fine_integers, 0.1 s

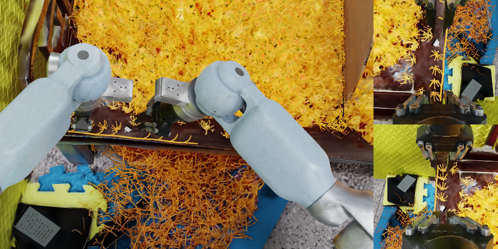R 506 100 47, 12 56 -82, 98 -21 0, 12. L 530 213 41, 2 16 -99, -98 21 1, 26. Camera 114 58 1286, 29 -5 -96, -17 -99 0
50571,10014,4726,-20829,-16902,-6562,1221,53006,21288,4075,-18984,23475,1626,2614

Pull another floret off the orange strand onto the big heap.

50052,10378,4136,-20770,-16931,-6565,1152,53769,21997,4468,-18932,23336,1608,3153
